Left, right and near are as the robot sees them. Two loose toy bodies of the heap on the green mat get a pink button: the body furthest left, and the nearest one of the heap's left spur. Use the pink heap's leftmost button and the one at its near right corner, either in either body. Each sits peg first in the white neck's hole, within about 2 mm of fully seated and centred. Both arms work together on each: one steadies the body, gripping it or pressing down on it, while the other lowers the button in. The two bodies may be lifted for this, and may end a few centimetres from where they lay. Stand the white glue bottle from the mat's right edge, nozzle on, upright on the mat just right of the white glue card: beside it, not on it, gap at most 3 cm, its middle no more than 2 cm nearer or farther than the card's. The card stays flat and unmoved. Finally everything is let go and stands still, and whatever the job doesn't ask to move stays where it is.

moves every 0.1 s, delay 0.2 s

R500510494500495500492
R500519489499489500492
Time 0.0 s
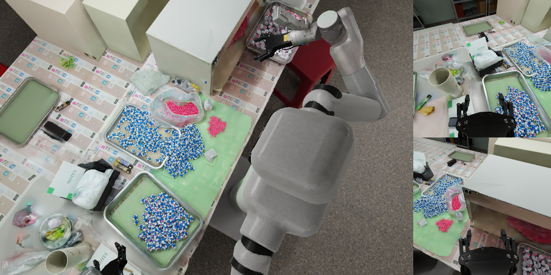C573 R546707402420559511509495599070e643700338 L423713222447558562577502564070e522716170

R502537480497482500478e511478501
R503548474497476499482e512472509
R505558470496473497471
R504557470497472498480
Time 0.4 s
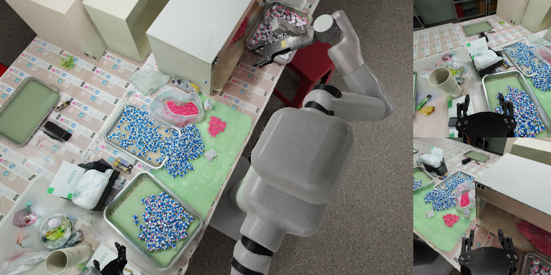C573 R546722393420558485479496598045e645695341 L423713222447558562577502564070e522716170

R502548474497475499476e497480533
R501540479497479499486e496477536
R503531485498485498487
R502520490499490499493
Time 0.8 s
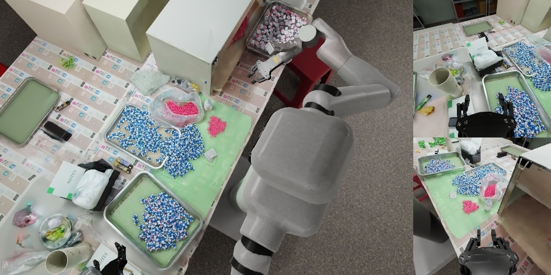C573 R547739383429557459450498586019e645689349 L423713222447558562577502564070e522716170

R500508496500495500500e498488513
R500502499e500488508
R503502499
hold
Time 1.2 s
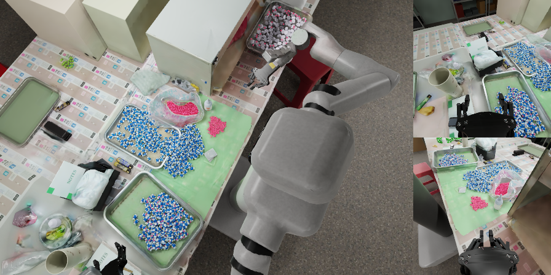C573 R547743381433557453442500582013e644686356 L423713222447558562577502564070e522716170

hold
R499501500e499500501
R496502497499499501500e498502502
R492503493498498502500e496505504
R487504490497497503500e494507506
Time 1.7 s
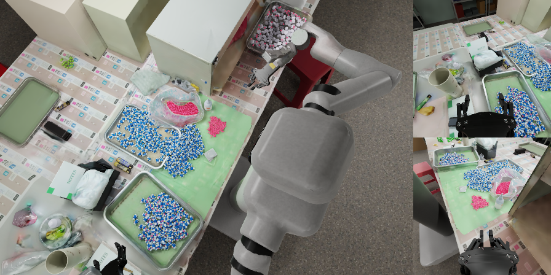C573 R547744380433557452442500581013e643685357 L423713222447558562577502564070e522716170

R482505487497497504500e492509508
R479505485496496505500e490510510
R477505481496494505500e488511512
R475506479496493506500e486512514
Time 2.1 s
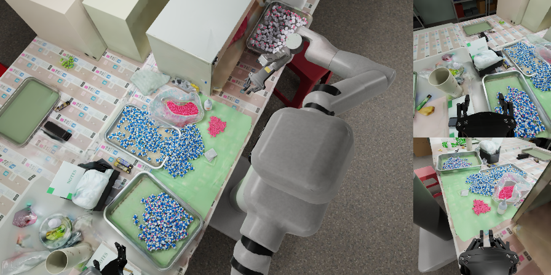C573 R541746375433551446438501579013e640688360 L423713222447558562577502564070e522716170

R474505477495493506500e484512515
R474505476495492506500e482511516
R475505475496491506500e481510518
R476505475497491505500e480508518
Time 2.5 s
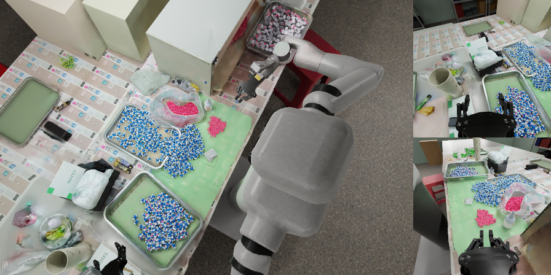C573 R530749364436540435429501571013e634693366 L423713222447558562577502564070e522716170

R478505475497491504500e479506519
R481505476497491504500e478504519
R484506478498491504500e478502519
R487507481499492503500e478499519
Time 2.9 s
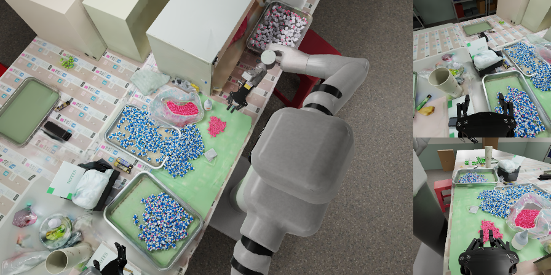C573 R523752354441534426422500562013e627695372 L423713222447558562577502564070e522716170

R490507484500492502500e479496519
R494508488501492501500e479494518
R497509493502493500500e481492517
R500510497503494499500e482489516
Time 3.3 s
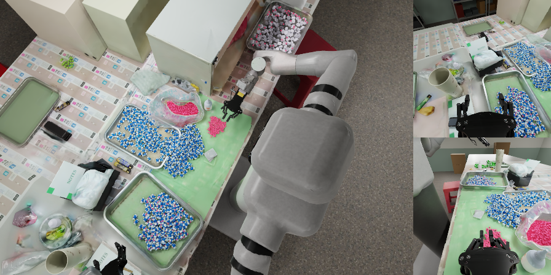C573 R520756346450532419415499552013e618693380 L423713222447558562577502564070e522716170

R503510501503495499500e484487515
R505510505503496499500e486487513
R507511509504497498500e488486512
R508510512504498498500e490485510
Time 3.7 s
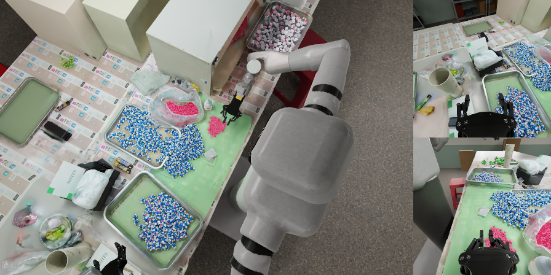C573 R522761345456535417412500547013e612690385 L423713222447558562577502564070e522716170

R509509515504499499500e492485509
R510508517504500498500e493485508
R510507517504500498500e495486506
R510506517505500499500e497487505
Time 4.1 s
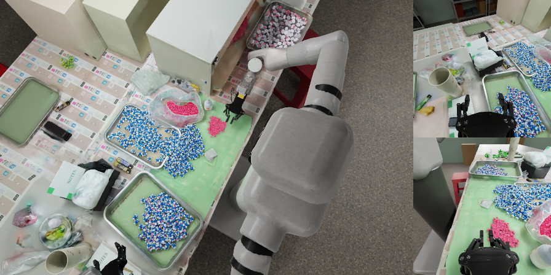C573 R527765350459540418411501545013e609684389 L423713222447558562577502564070e522716170

R509505517504501499500e498488504
R509504516503501498500e498490503
R507503514503501499500e499492502
R506502511e500493502
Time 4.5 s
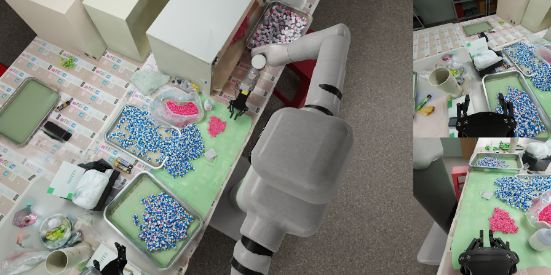C573 R531768356459545420411501546013e608680391 L423713222447558562577502564070e522716170

R505502508502501499500e500495501
R502501505e500496501
R501500502e500498500
hold
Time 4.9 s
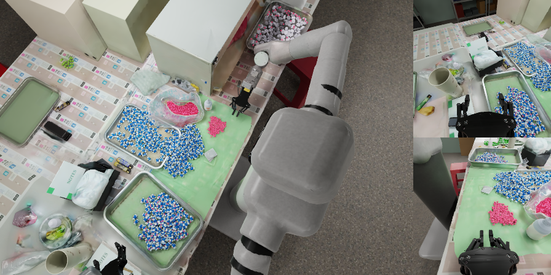C573 R533769359459547422412500547013e607678391 L423713222447558562577502564070e522716170

hold
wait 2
R492500495
R485501489
R477502483499501501500
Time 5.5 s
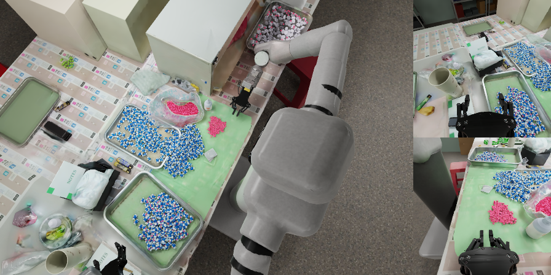C573 R532769358459548422412501547013e607678391 L423713222447558562577502564070e522716170

R475502482
R479502484
R483500488500501501500
R491500493
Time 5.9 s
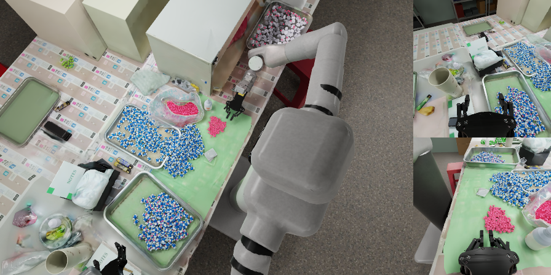C573 R523770353457547423413500549013e605681391 L423713222447558562577502564070e522716170

R497499496
R499500498
hold
hold
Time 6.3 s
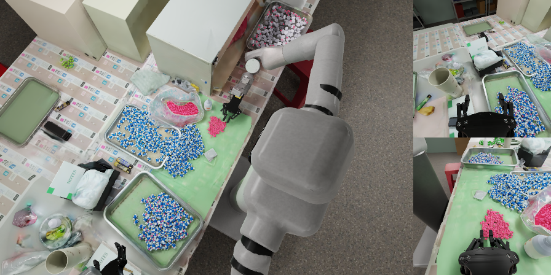C573 R522770351457547423413500549013e604682391 L423713222447558562577502564070e522716170

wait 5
R500504500
R499509500
R500512501
R501512500
R501509500
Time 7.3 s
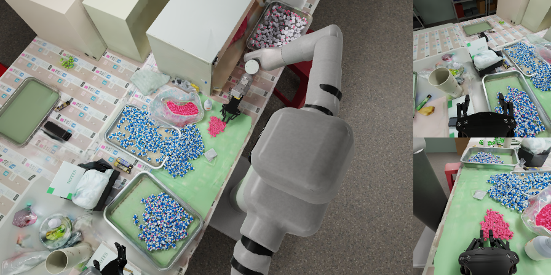C573 R521773351457547423413499549013e603684391 L423713222447558562577502564070e522716170

R501506500
R502505501
R502505501
R501504501
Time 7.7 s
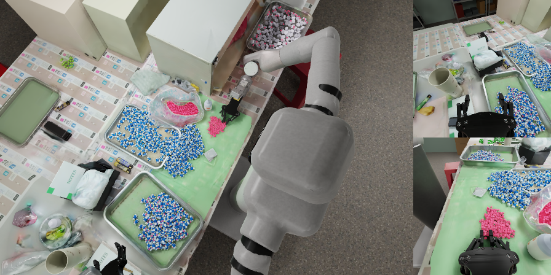C573 R521775351457547423413499549013e602685391 L423713222447558562577502564070e522716170

R502503501
R503503501
R503503501
R503503501
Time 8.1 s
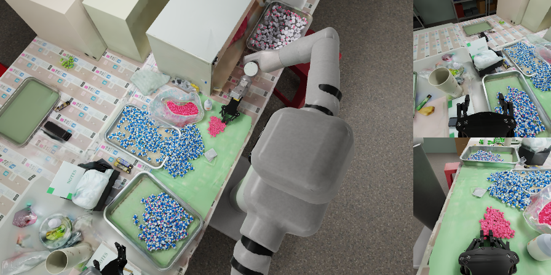C573 R521775351456547423413499549012e602685391 L423713222447558562577502564070e522716170

R503503501
R503503501
R502503501
R502503501
R503503501
R503503501
R502503501
R502503501
R503501501
R503499501
R503499501
R502499500
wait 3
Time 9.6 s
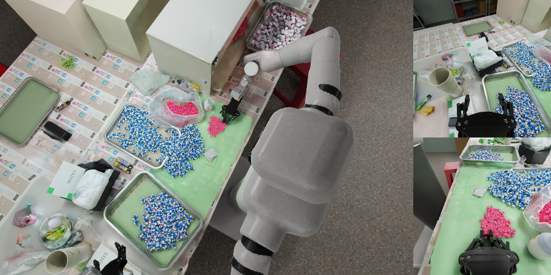C573 R522775351457547423413500549012e602685391 L423713222447558562577502564070e522716170

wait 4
R500500500
R499501500
R499501500500500500494
R500501500500500500494
hold
hold
hold
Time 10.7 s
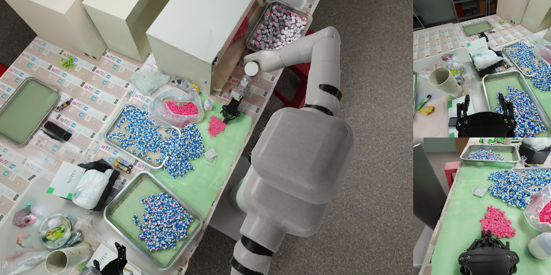C573 R522775351457547423413500549006e602684391 L423713222447558562577502564070e522716170

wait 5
R500490501
R500479502
R497477500506497500500
R494482496511494500500
R490487488519489501500
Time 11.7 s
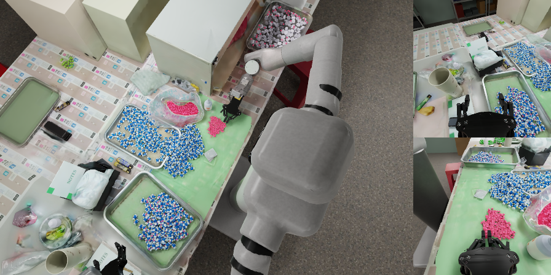C573 R522771351459551424412500548006e603681392 L423713222447558562577502564070e522716170

R488493485526486501500
R484493480528485501500
R483494479528484501500
R482494475527483501500
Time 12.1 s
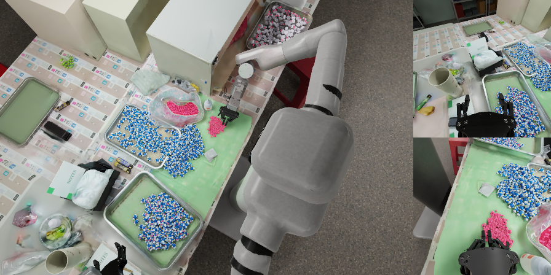C573 R520770347473576441405489529006e602679393 L423713222447558562577502564070e522716170

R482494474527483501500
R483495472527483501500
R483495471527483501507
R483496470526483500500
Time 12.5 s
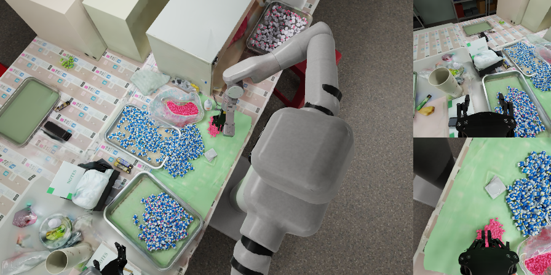C573 R513771340486597479401485497005e586685393 L423713222447558562577502564070e522716170

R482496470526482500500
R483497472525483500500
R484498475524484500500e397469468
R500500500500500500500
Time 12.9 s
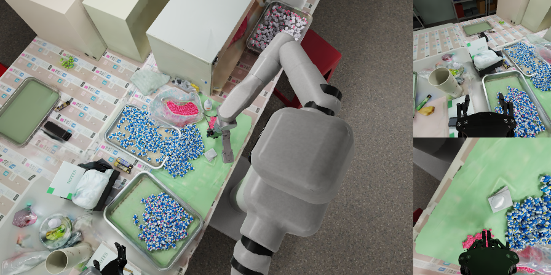C573 R509772330490599513404494472003e562688390 L423713222447558562577502564070e522716170

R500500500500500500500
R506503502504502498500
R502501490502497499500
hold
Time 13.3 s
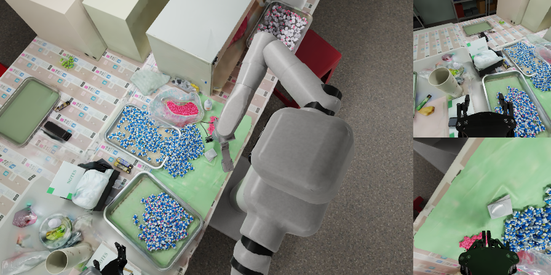C573 R509772328491598516405496470003e550685387 L423713222447558562577502564070e522716170

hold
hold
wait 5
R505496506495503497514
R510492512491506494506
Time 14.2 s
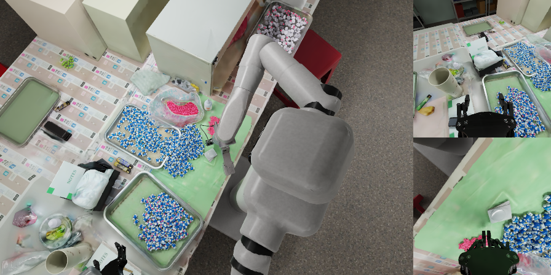C573 R509772328490598516405496470003e550684387 L423713222447558562577502564070e522716170

R514491521485511495505
R518493526480514496500e566482525
R522497533477519498500e580478521
R520497538476521500500
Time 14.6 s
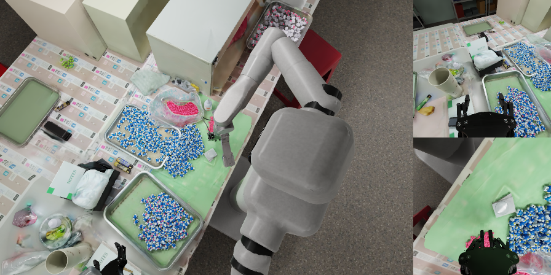C573 R516769332500600494402498482011e567682392 L423713222447558562577502564070e522716170

R522500538476521499500
R521502537477520499500
R518502531481516499500
R516503527486513499500
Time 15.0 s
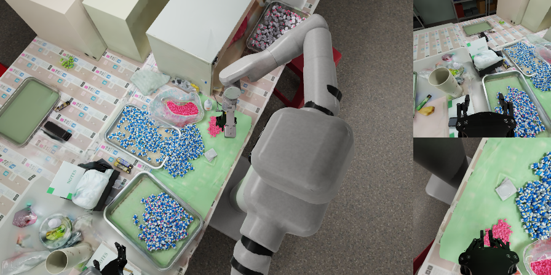C573 R523768344493591459400497509012e593675395 L423713222447558562577502564070e522716170

R510502518491509500500
R507502513494507500500
R504501506497503500500
R503502503
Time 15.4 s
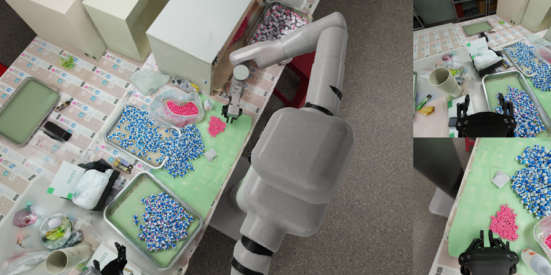C573 R527768351487583446403499523012e602672394 L423713222447558562577502564070e522716170

hold
hold
R492501496501506499500
R483502491503511498500
R476501484504513498500
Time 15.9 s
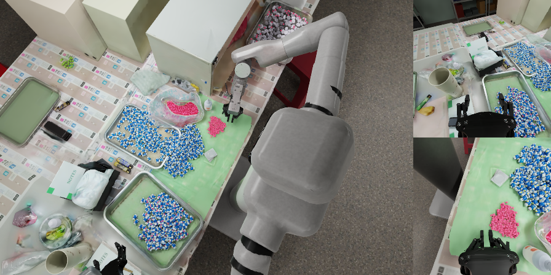C573 R526769352485584448404500528012e602672394 L423713222447558562577502564070e522716170

R471501481505515499500
R476500483504512499500
R483499485502507499500
R491499492501503500500
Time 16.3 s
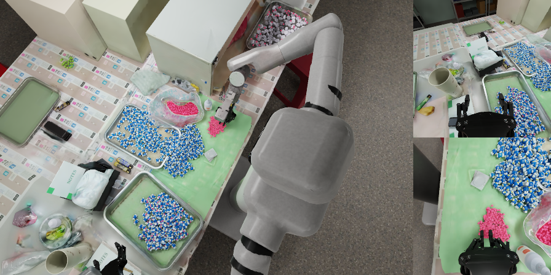C573 R516770347477588458412500548012e599674394 L423713222447558562577502564070e522716170

R497499495
R499500498
hold
hold
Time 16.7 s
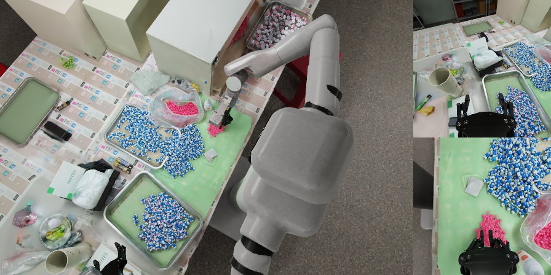C573 R514770345477588459413500549012e596675395 L423713222447558562577502564070e522716170

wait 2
R496501493500503500500
R492502487500505500500
R493503485499504500500
R494504487500503500500
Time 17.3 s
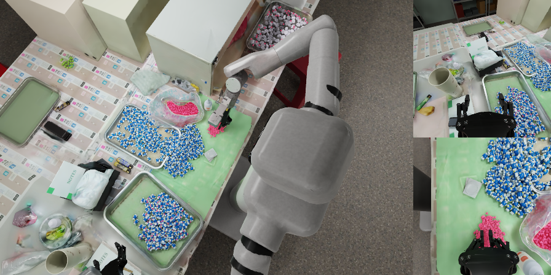C573 R512770343475588461415500553012e595676395 L423713222447558562577502564070e522716170

R498505493
R500504495
R500505499
R500506500
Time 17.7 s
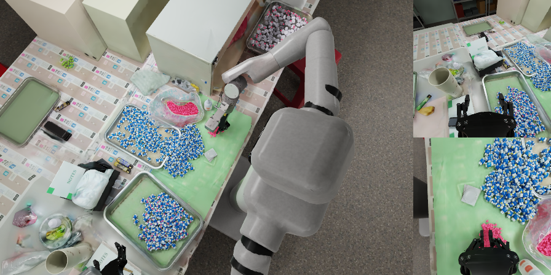C573 R511771340474588461417500555012e593678395 L423713222447558562577502564070e522716170

R501504500
R501502500
hold
hold
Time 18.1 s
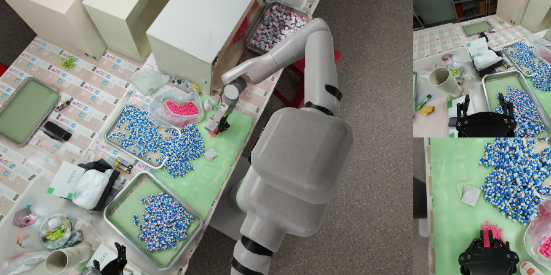C573 R511773340474588461417500556012e592679395 L423713222447558562577502564070e522716170

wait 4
R500501500
R500502500
R500502500
R500502500
hold
hold
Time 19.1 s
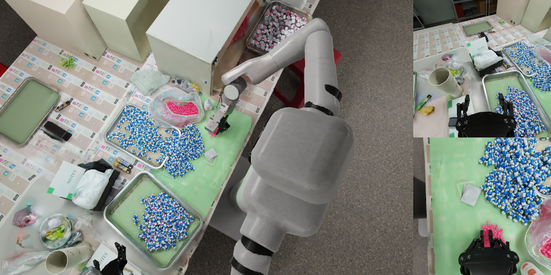C573 R511774340474588461417500555012e592679395 L423713222447558562577502564070e522716170

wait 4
R500501500500500500496
R500502500
hold
hold
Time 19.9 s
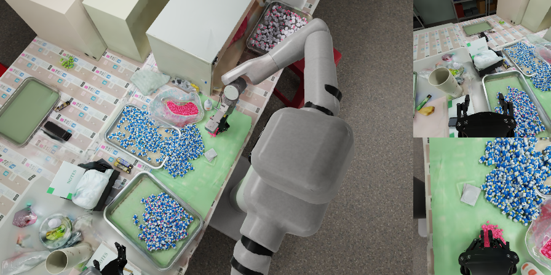C573 R511774340474588461417500555007e592679395 L423713222447558562577502564070e522716170

hold
hold
hold
hold
hold
hold
R501501500
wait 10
R500501500500500500493
R500501500500500500494
hold
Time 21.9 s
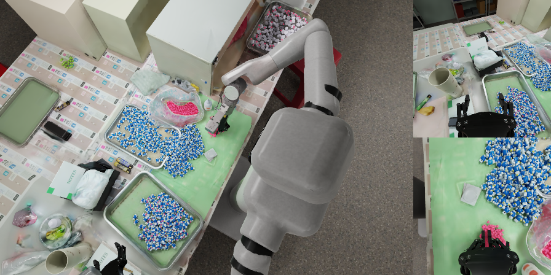C573 R511774340474588461417500555004e592679395 L423713222447558562577502564070e522716170

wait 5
R500495500
R500490500
R499488498501498499496
R498488496502496500496
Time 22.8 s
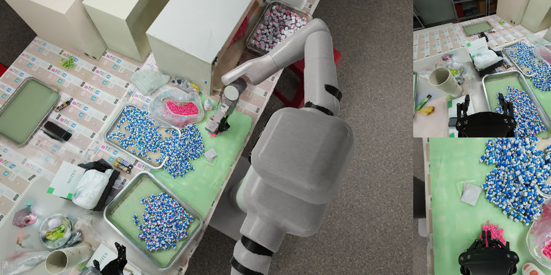C573 R512774340475589461417500555004e592679395 L423713222447558562577502564070e522716170

R498492491506489499496
R500495487510483497496
R497496483511481496496
R496496482511480496496
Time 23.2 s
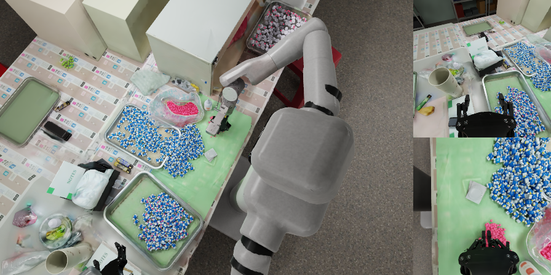C573 R513772338484593467410500544004e586679395 L423713222447558562577502564070e522716170

R492497482512480497496
R489499483514481499496
R485500482515481500496
R484501482514480500496
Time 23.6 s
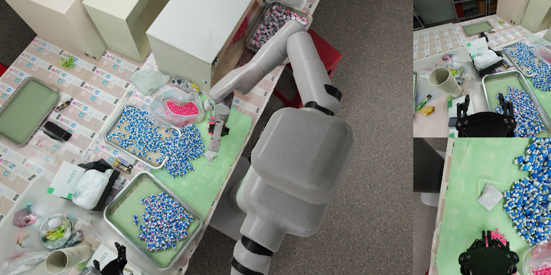C573 R512773333497598483402500518004e569680393 L423713222447558562577502564070e522716170

R483501483513482500496
R484502485513484500496
R487500488510487501496
R491499491507491501496
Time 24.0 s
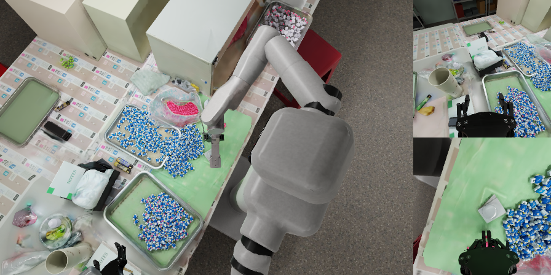C573 R507775327500600503400500494004e549679387 L423713222447558562577502564070e522716170

R495499496503496500496
R497498498
R499498499
R499498499
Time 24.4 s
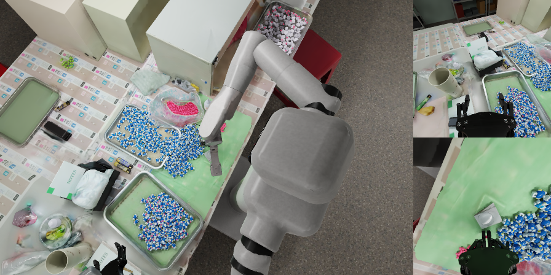C573 R505775325499600509401500486004e540678383 L423713222447558562577502564070e522716170

R499498499
R499498499
R499498499
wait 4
R501502499496504500496
R502504499492509500496
R503505502492510499496
